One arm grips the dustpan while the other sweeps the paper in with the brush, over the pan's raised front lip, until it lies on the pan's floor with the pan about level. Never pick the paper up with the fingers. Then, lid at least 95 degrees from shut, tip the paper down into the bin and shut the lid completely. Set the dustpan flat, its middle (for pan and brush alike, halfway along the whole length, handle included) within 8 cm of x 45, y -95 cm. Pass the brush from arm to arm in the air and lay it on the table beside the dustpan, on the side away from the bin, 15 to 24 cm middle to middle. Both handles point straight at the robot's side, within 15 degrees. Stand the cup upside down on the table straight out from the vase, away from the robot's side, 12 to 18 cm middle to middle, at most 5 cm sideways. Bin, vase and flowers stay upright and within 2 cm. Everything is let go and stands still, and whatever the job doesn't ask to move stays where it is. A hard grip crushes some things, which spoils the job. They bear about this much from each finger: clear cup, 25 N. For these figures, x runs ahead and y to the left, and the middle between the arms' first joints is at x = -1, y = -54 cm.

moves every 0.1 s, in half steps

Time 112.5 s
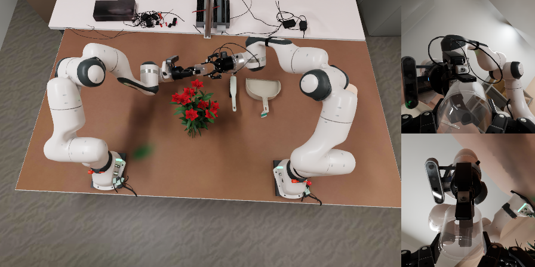C572 R502745422404497471518571432061e624679361 L505746423594468491472438427062e379680374

R496506500 L507494495
R496506500 L507494495
R496506500 L507494495
R496506500 L507494495
R496506500 L507494495
R496506500 L507494495
R496506500 L507494495
R496506500 L507494495
R496506500 L507494495
R496506500 L507494495500500500522
R496506500 L507494495500500500522
R497506501 L507494495500500500521
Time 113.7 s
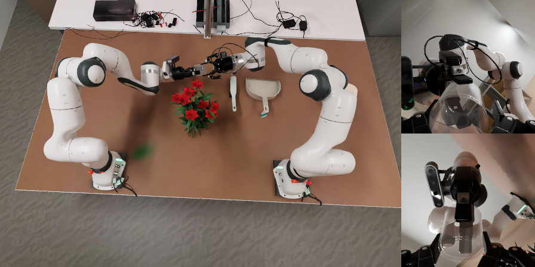C572 R501746422404498472518572433061e623680361 L506745422594468490471438427080e380680374

L502498501500500500508
R507494499 L493504510
R509492500 L492504512
R509492500 L492504512
R510494498 L493502510
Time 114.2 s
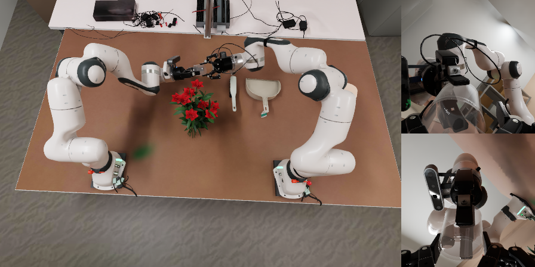C572 R501747423404499472518572433061e623680361 L506745421594468490471438427084e380680374

R507494495 L494502508
R505494494 L495502506
R503494495 L498502504
R503496495 L471512503
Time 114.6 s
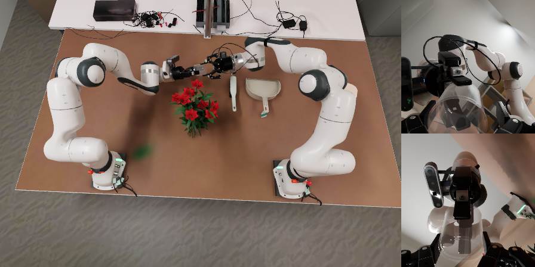C572 R501746423404498472518572433061e623680362 L505745422594468491472438427084e379680374

R503498495 L444522505
R504498496 L440522503
R516496495 L423522497
R529492492 L416522493
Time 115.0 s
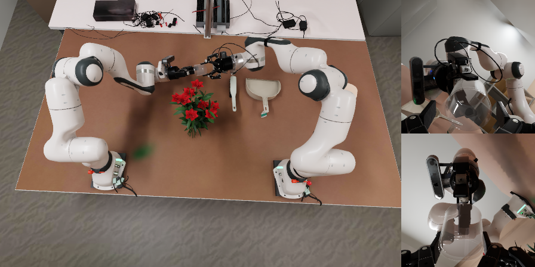C572 R502746423404497471518572433061e623680362 L497749425595469493474437427084e376680374

R529492492 L432518488
R535500489500500491500 L426518487
R538510483503498481500 L423520488
R533512479502496479500 L436516485
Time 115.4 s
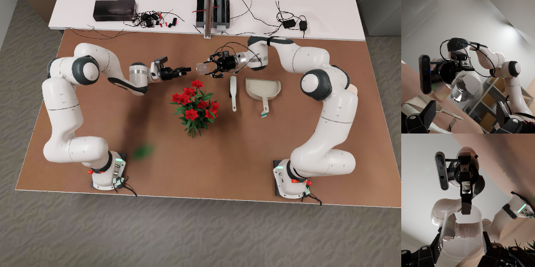C572 R505745424404498472518572433061e624679361 L486753426595469493474437427084e372681375

R522530475504494466500 L455508486
R510546476503494454500 L478502482
R499562475503494445500 L495498479
R490570475504494439500 L502496479
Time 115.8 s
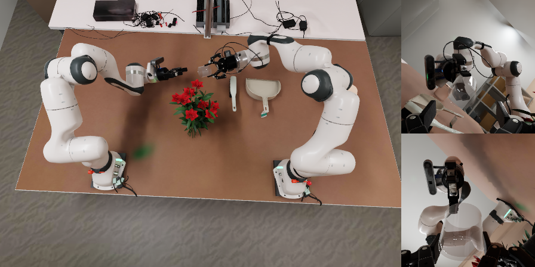C572 R507751422406514469532568434061e623675359 L482754427595469493474437427084e369681375

R489572472505492437500 L501496480
R491570473505494437500 L501496480
R497566476506494440500 L502498483
R499564479506494440500 L502500487
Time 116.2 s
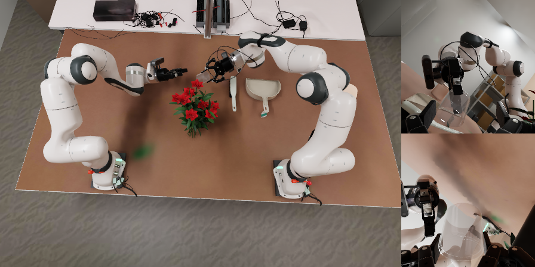C572 R505759419413536465550559437061e617672356 L482753425594468491472437428084e369681375

R502562479505494442500 L501500494
R501560480505494442500
R500558482505496442500
R497556483506496443500
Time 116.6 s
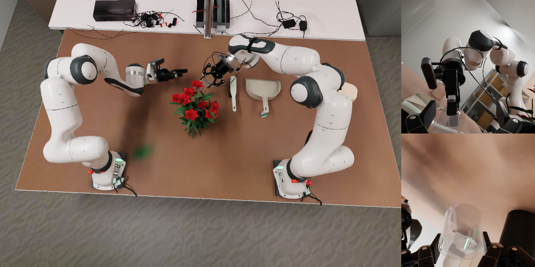C572 R505769414428558461567543440061e610670353 L482753424594468491472438427084e369681375

R497554483506496445500
R498552481506494445500
R498552481506494445500
R498550481506494445500
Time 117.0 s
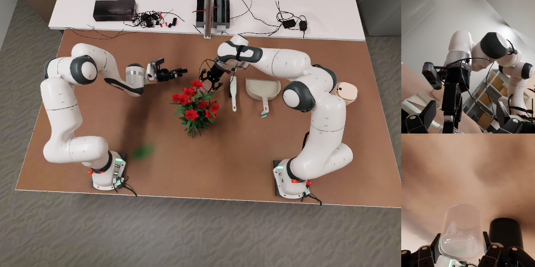C572 R505777409448575459579524443061e602670350 L482753424594468491472438427084e369681375

R497552479503494445500
R495554479500494446500
R495568493501496462500
R493580505503498477500
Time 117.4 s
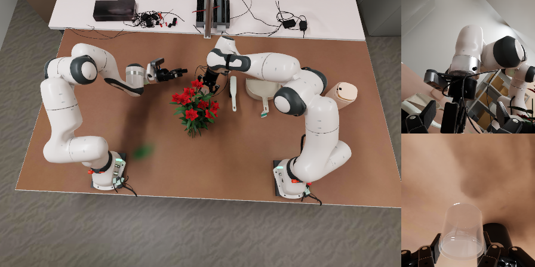C572 R505785403470585458584503446061e594674348 L482753424594468491472438427084e369681375

R497584514502500487500
R502580519504500493500
R497566523505500494500
R494552521506500496500
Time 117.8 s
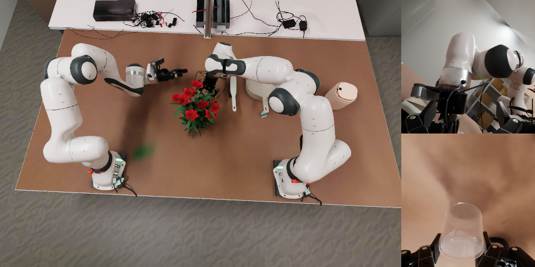C572 R506795402473585456584499446061e591679350 L482753424594468491472438427084e369681375

R490538520508498497500
R490530520508498497500
R491526518508498497500
R491526518508498497500
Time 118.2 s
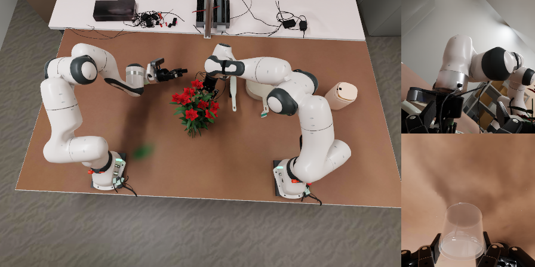C572 R506798403473585456584499446061e591681351 L482753424594468491472438427084e369681375

R491526518508498497500
R491526518508498497500
R491526518508498497523
R491526518508498497523
R491526518508498497522
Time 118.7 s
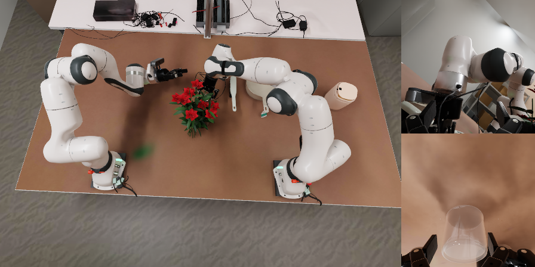C572 R506799404473586457584499446079e590682351 L482753424594468491472438427084e369681375

R491518513505498498509
R494506508
R496496504
R501492503
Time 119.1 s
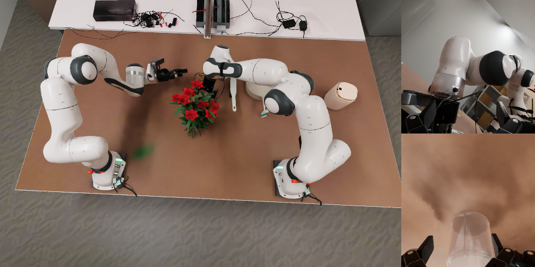C572 R505802405474587458585500447083e589684352 L482753424594468491472438427084e369681375

R502492501
R505494498
R504496496
R505496494
R510476503
R516454513
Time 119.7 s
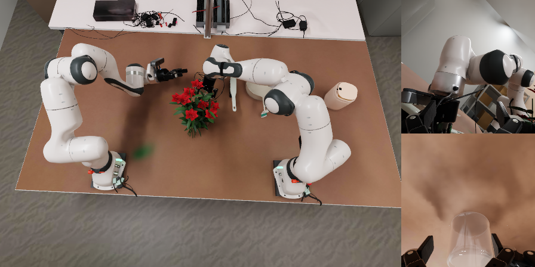C572 R504801406474587459585500447083e589684352 L482753424594468491472438427084e369681375

R522432522
R527418527
R529412528
R528418525
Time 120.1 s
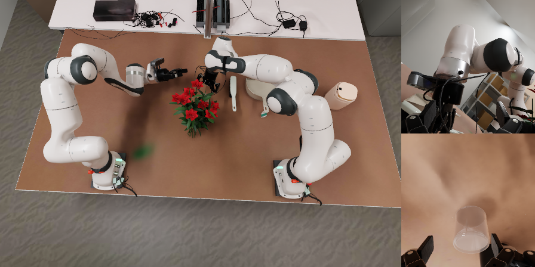C572 R507792410474588460585500447083e591681351 L482753424594468491472438427084e370681375

R525432522
R522444518
R520456514
R515464510
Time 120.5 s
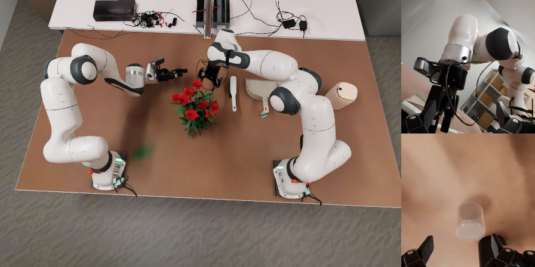C572 R509783414474588460585500447083e593679351 L482753424594468491472438427084e370681375

R514470507
R512472506
R513474505
R513474505
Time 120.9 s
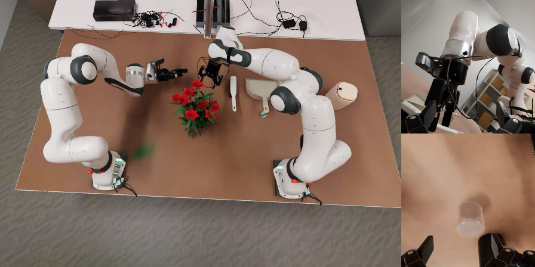C572 R510780416474588460585500447083e593678351 L482753424594468491472438427084e370681375

R513474505
R512476504
R511480501
R508484497
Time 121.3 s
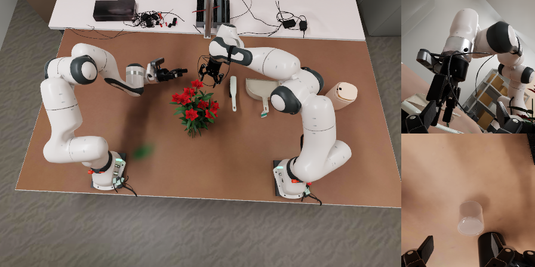C572 R511778417474588460585500447083e594678351 L482753424594468491472438427084e370681375

R509488496
R507490495
R507490495
R506490496
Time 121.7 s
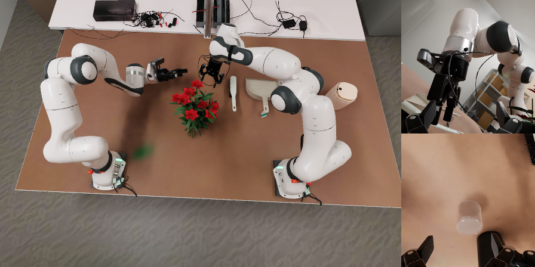C572 R512777417475588459585500447083e594678351 L482753424594468491472438427084e370681375

R504492497
R501496498
hold
R497502496
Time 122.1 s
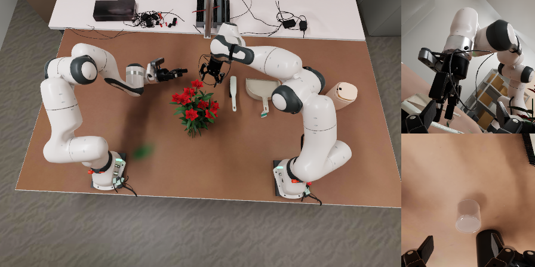C572 R512776417474587458584500446083e595678351 L482753424594468491472438427084e370681375

R496502498
hold
hold
hold
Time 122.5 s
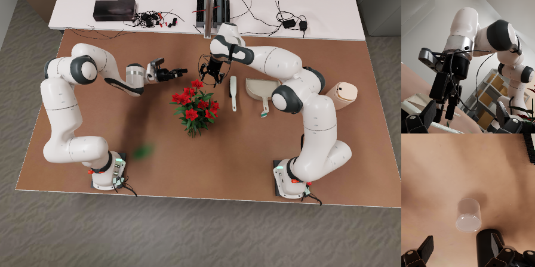C572 R512776416474587458585500447083e595678351 L482753424594468491472438427084e370681375

hold
hold
hold
hold
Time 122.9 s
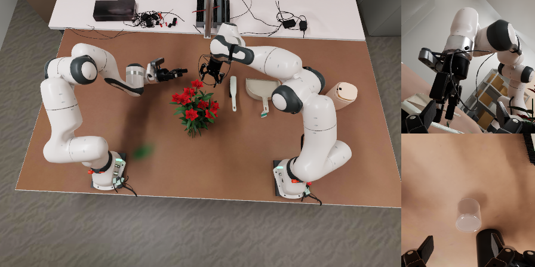C572 R512776416474587458585500447083e595678351 L482753424594468491472438427084e370681375

hold
hold
hold
hold
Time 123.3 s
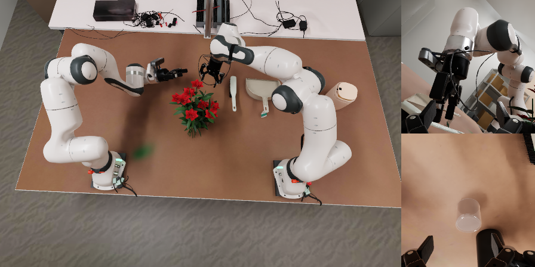C572 R512776416474587458585500447083e595678351 L482753424594468491472438427084e370681375

hold
hold
hold
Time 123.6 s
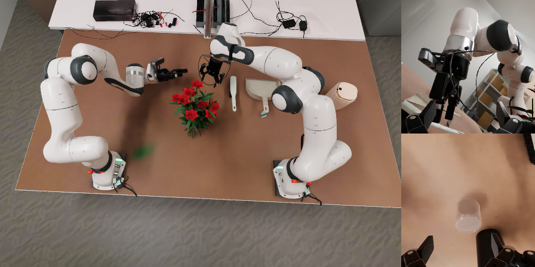C572 R512776416474587458585499447083e595678351 L482753424594468491472438427084e370681375

hold
hold
hold
hold
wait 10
done
